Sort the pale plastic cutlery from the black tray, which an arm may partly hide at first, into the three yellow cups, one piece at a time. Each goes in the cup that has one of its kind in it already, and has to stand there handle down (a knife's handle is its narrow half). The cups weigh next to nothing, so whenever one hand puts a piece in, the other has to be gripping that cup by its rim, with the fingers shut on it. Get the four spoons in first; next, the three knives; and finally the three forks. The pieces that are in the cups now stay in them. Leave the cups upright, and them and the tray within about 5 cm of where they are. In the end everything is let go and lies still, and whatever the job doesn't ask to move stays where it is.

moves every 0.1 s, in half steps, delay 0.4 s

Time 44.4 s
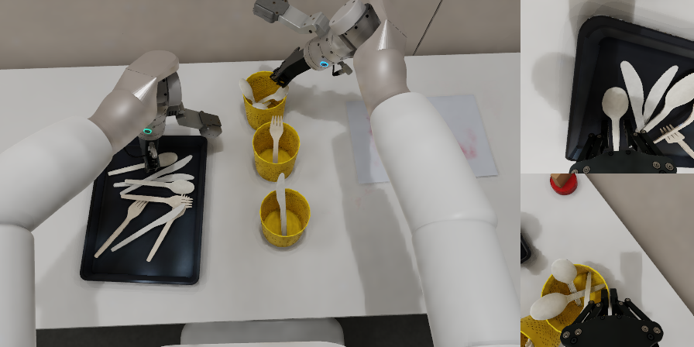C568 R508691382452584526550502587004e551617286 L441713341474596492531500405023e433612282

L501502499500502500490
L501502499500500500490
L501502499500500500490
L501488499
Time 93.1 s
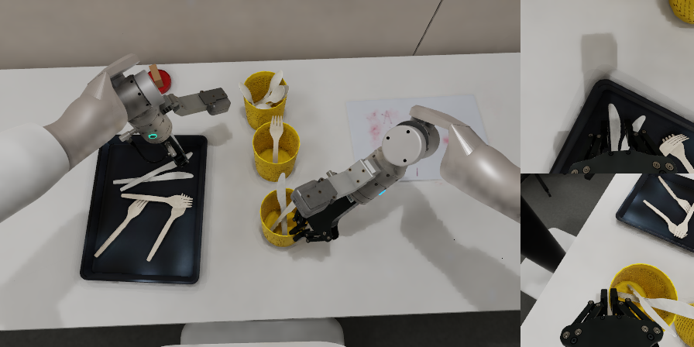C568 R516691296439571465449499586005e605605267 L460711344512599507552500415024e419608278

L500508500
L501508501
L500508500
L501508499
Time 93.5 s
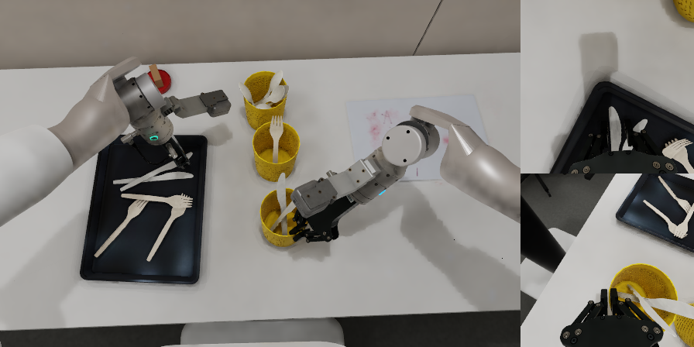C568 R516691296439571465449499586005e605605267 L460713344512599507552500415024e420609278

L500500500
hold
hold
hold
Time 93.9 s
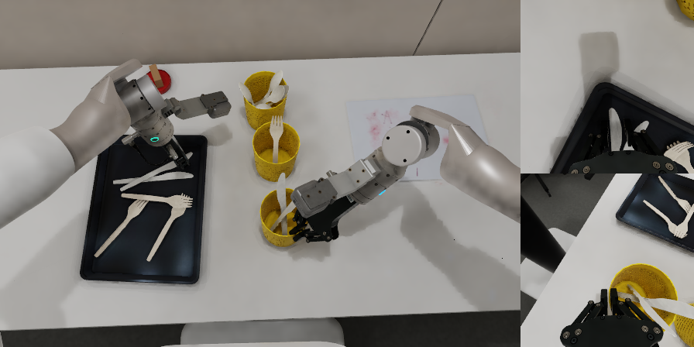C568 R516691296439571465449499586005e605605267 L460714344512599507552500415023e420610278

L500502500
L500504500
L500504500500500500494
L500506497500500500494
L500506497500500500478
L502504496500500500481
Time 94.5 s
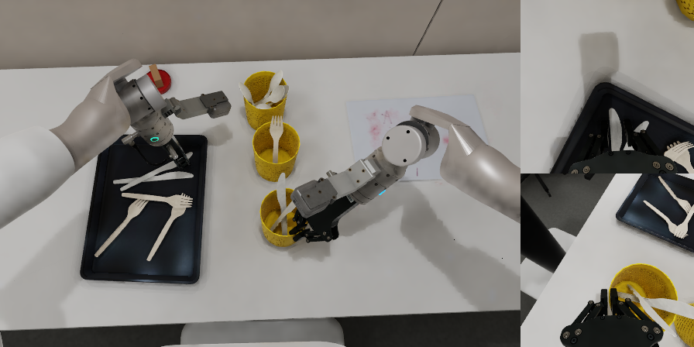C568 R516691296439571465449499586005e605605267 L460714345512599507552500415023e420610278

L501488499500500500485
L501474499500500500485
L500456503500500500485
L500448503
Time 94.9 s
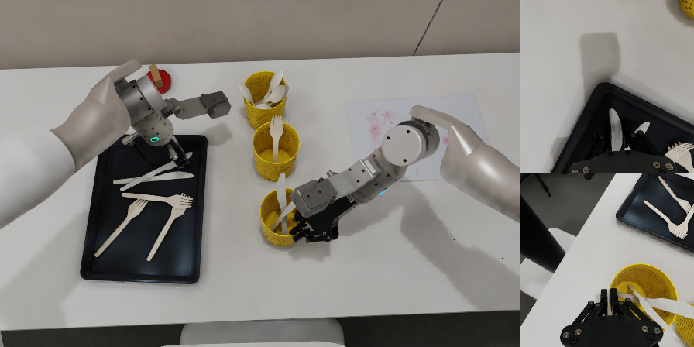C568 R516691296439571465449499586005e605605267 L460714345512599508552500415016e420610278

L500446503
L500446503
L500466503
L500486503
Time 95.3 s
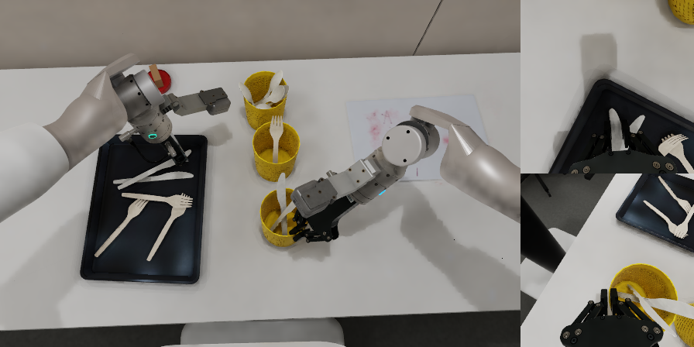C568 R516691296439571465449499586005e605605267 L460709344512599507552500415016e419607278

hold
hold
hold
L516478496505498493490
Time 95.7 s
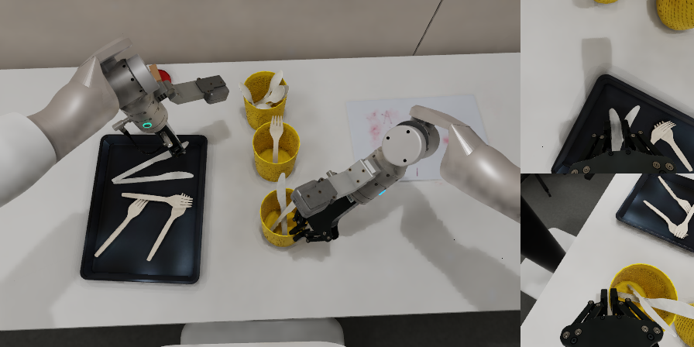C568 R516691296439571465449499586005e605605267 L460701345512599507552500415016e417602277

L532458490506496486490
L552428482511496474490
L563410480514494468490
L567402476515494467490
L570402476515494467490
L569406474517494465490
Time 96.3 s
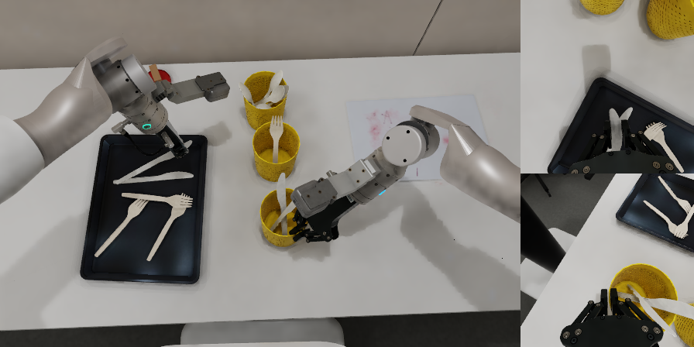C568 R516691296439571465449499586005e605605267 L464696343518598511554499416016e413601274

L569408474517494465490
L571420470517494465490
L571428470517494465490
L568440467516494464490
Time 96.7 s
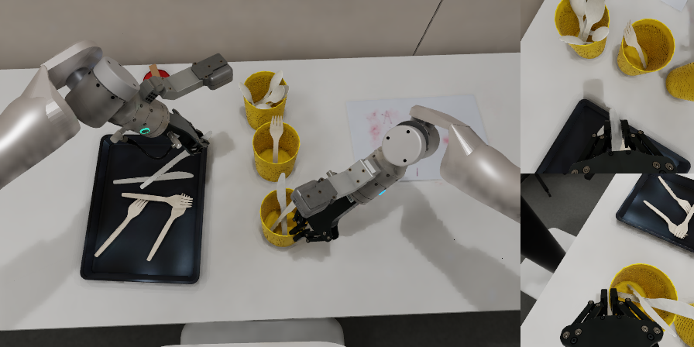C568 R516691296439571465449499586005e605605267 L476680339537591520557495418015e402600267

L566446469514494465490
L564458469515494467490
L564464469515494467490
L539482475508498479490
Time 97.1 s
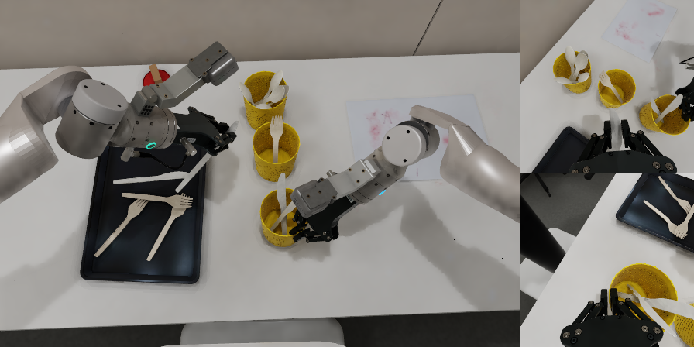C568 R516691296439571465449499586005e605605267 L490663334556576533560491420015e394603260

L539484475508498479490
L552474477513494469490
L557492464514494465490
L550510462513494467490
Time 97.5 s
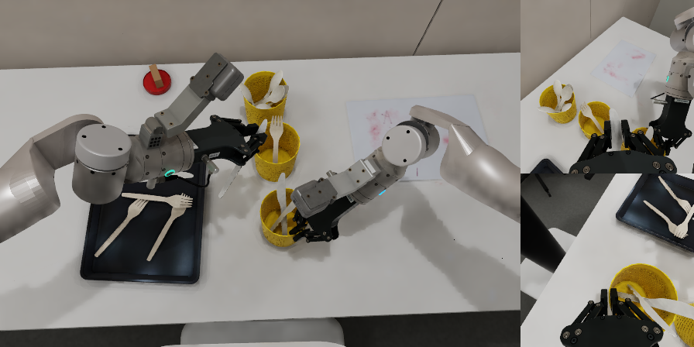C568 R516691296439571465449499586005e605605267 L503653329570555545561485422015e390608255

L525548466507496475490
L505568470505498482490
L492578477503496486490
L489578483502496487490e501552480
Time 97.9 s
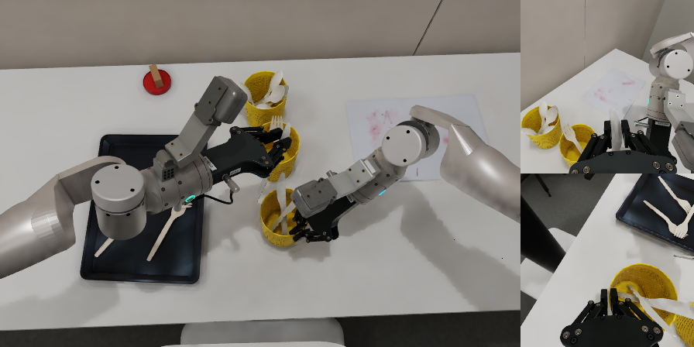C568 R516691296439571465449499586005e605605267 L513648324579533553560480423015e389614253

L492552488499498493490e501536486
L493542493499498493490
L493534495503498492490
L492548491502498493490
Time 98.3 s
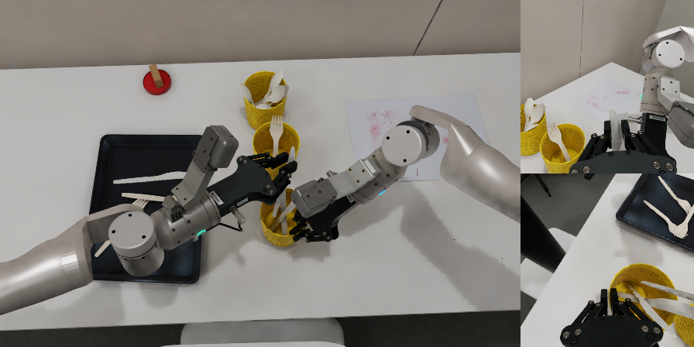C568 R516691296439571465449499586005e605605267 L515657319581519556559477422015e389622252

L496532493
L497526494500498497490
L496522496
L496526496500498497490
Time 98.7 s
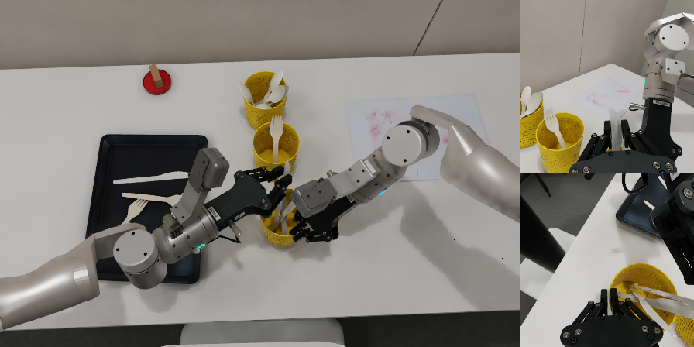C568 R516691296439571465449499586005e605605267 L513667317581513557558475423015e389628249

L497520497
L499520496500500497490
L499518496502500496490
L499520496
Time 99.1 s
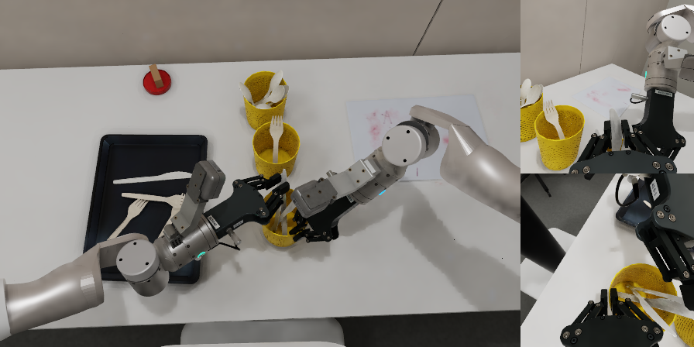C568 R516691296439571465449499586005e605605267 L513671316581511558558474423015e390631249

L499518496
L499510499
L499504499
hold
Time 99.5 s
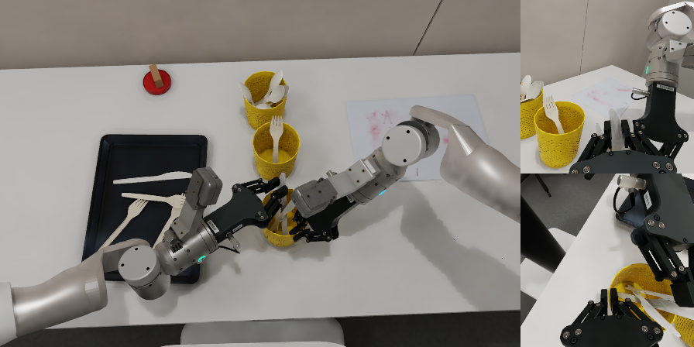C568 R516691296439571465449499586005e605605267 L512674315581508558558473423015e391633248

hold
L500502500500500497514
L500502500500500497514
L500504500500500500512
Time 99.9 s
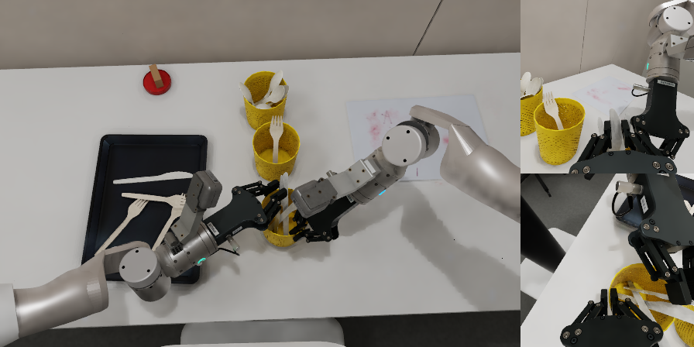C568 R516691296439571465449499586005e605605267 L512676315581508558558473423015e391634248

hold
hold
hold
hold
L486488491500500503500
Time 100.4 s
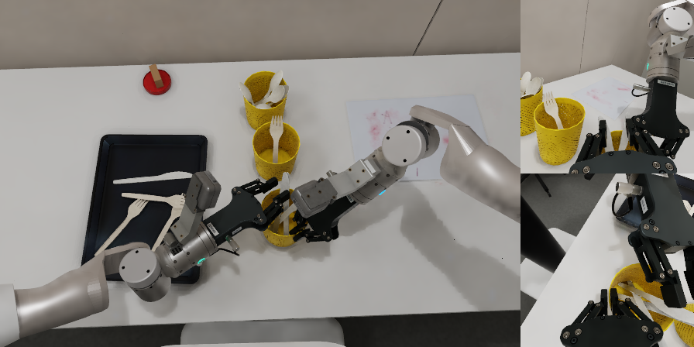C568 R516691296439571465449499586005e605605267 L512676315581507558558473423028e391634248

L474478481500502506500
L454460471497506511500
L442450467498508515500
L434454485498510524500
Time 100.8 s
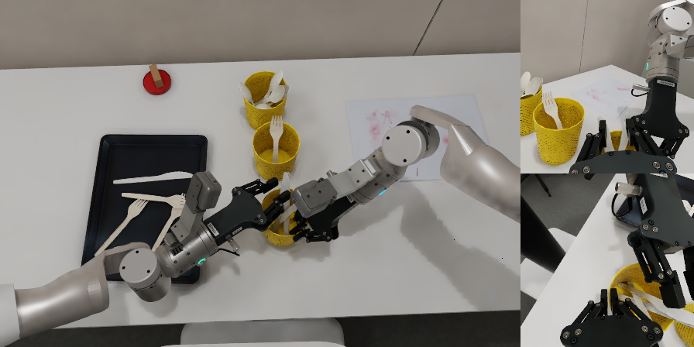C568 R516691296439571465449499586005e605605267 L512676315581507558558473423028e391634248

L438466500496514531500
L444472522497514532500
L449480531497516532500
L452488536496516534500
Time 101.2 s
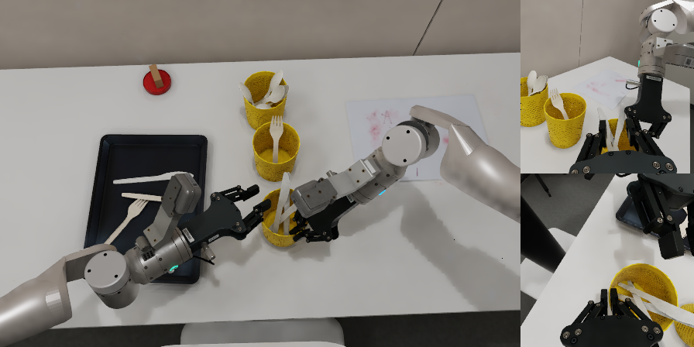C568 R516691296439571465449499586005e605605267 L504671309582515555557476421028e383625240

L452490542497514535500
L459490541496514534500
L459494541496516534500
L459500541497516532500
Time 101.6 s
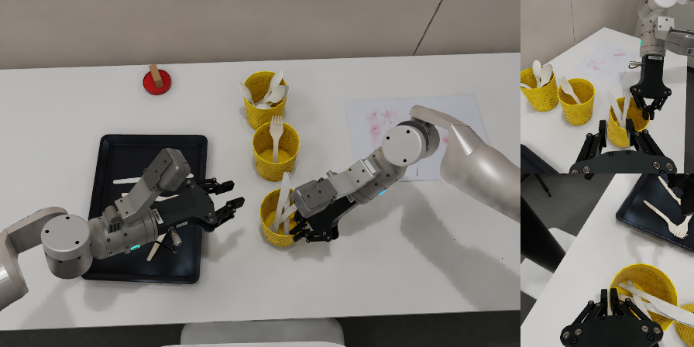C568 R516691296439571465449499586005e605605267 L492669310581541541551485415028e379615234

L459504541497514532500
L459512538496516534500
L459520535494516535500
L459530535494514535500e533490554
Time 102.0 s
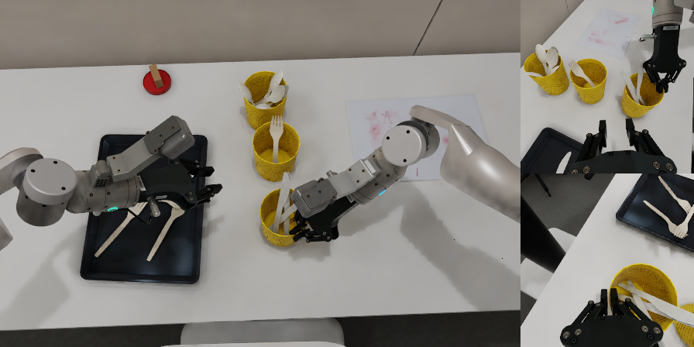C568 R516691296439571465449499586005e605605267 L484670316574560531544492411028e380612238

L460538534494516535500e537492555
L465546533493514531500
L465554530493514531500
L474542522495510521500
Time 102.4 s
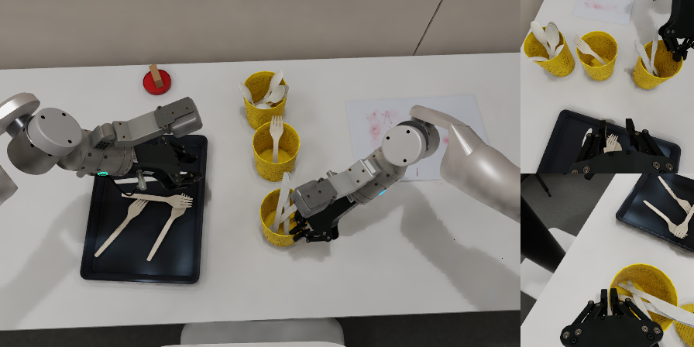C568 R516691296439571465449499586005e605605267 L474674323557580519533499406028e386608249

L479542519496508520500
L474550519496510522500
L477552516495510521500
L484532512498506513500
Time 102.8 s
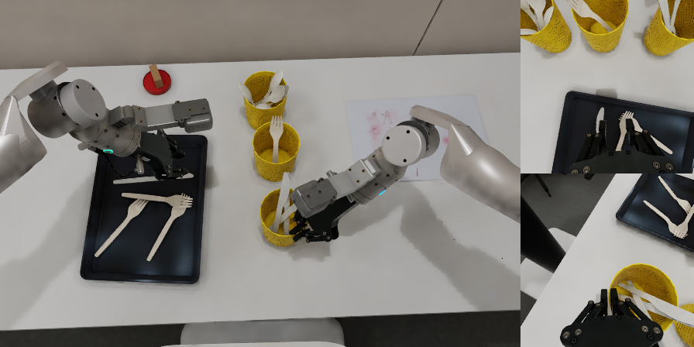C568 R516691296439571465449499586005e605605267 L466684329540591510523501403028e394606260

L488528508498504510500
L488528508497506511500
L488528508497506511500
L490522507497504508500
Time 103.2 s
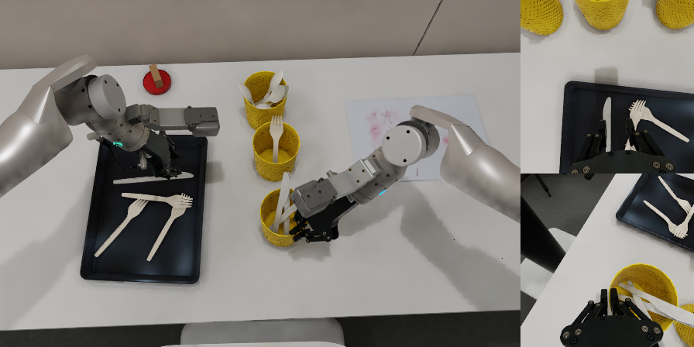C568 R516691296439571465449499586005e605605267 L462693332527596506516502401028e400606266

L491520505497502506500
L493516504498502504500
L494514503500502506500
L494514503498504507500
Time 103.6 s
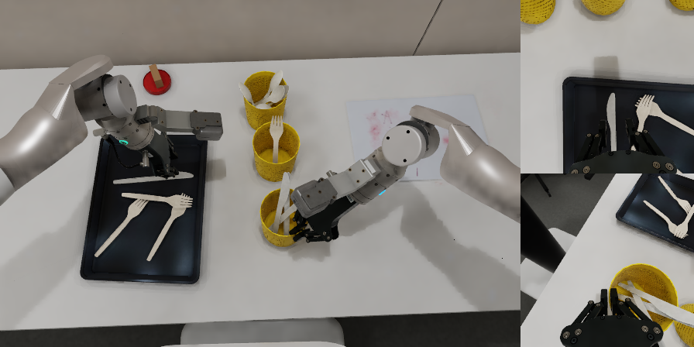C568 R516691296439571465449499586005e605605267 L459698334520598504513501401028e404606269

L494514503497504506500
L494512503
L499506501
hold
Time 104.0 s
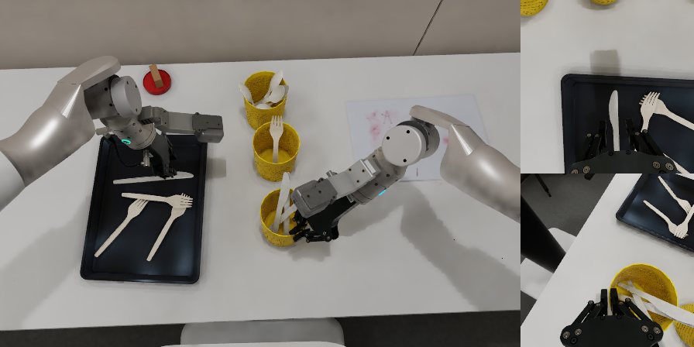C568 R516691296439571465449499586005e605605267 L458701335517599503511501401028e406607271

hold
hold
hold
L500504500
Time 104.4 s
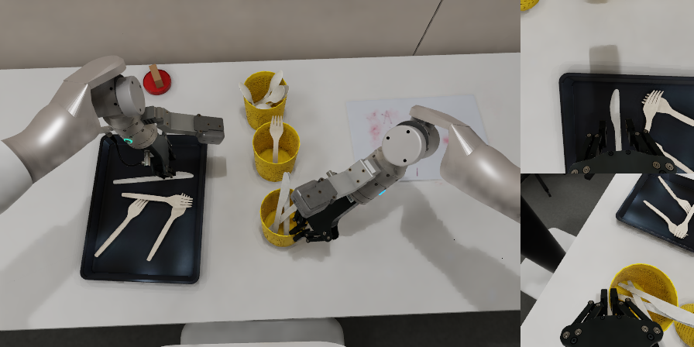C568 R516691296439571465449499586005e605605267 L457703336514599501510500400028e408607272

L500508500
L501512499
L501514499
L501512499
L501512501
L501514501
L501512499
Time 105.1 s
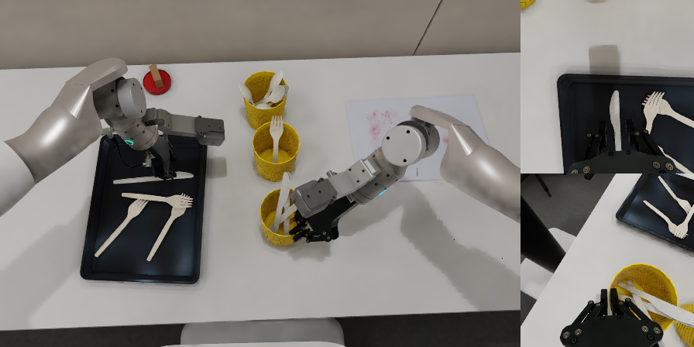C568 R516691296439571465449499586005e605605267 L457705335514599501510500400028e408608272

L501512499
L501514499
L501512499
L500512500
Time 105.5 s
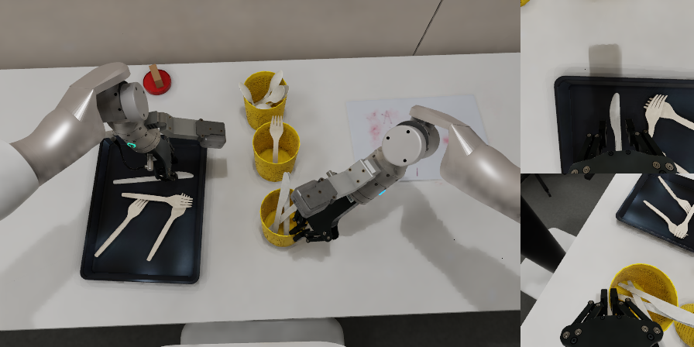C568 R516691296439571465449499586005e605605267 L457707335514599501510500400028e409609273

L501514501
L500512500
L500510500
L500510500
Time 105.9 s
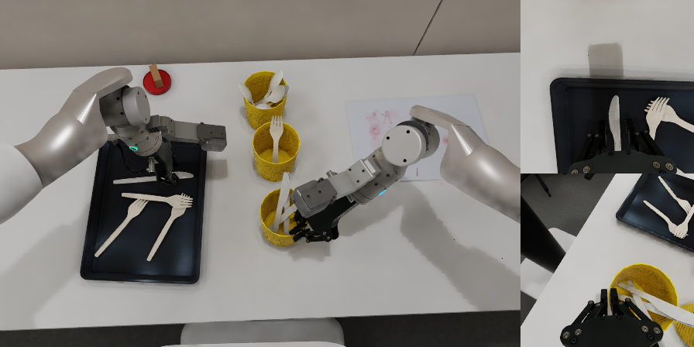C568 R516691296439571465449499586005e605605267 L458709335514599501510500400028e409610273

L500510500
L500510500
L500508500
L500508500
